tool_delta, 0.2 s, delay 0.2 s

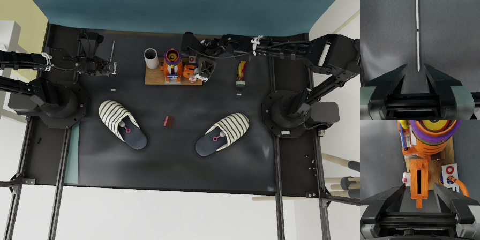R 73 836 417, -37 93 6, 17 0 99, 49. L -313 883 438, 5 91 41, 100 -1 -9, 27. Camera 943, 1 97 23, 100 -1 0

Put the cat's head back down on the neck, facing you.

R497499520500499500501 L500500500500500500501
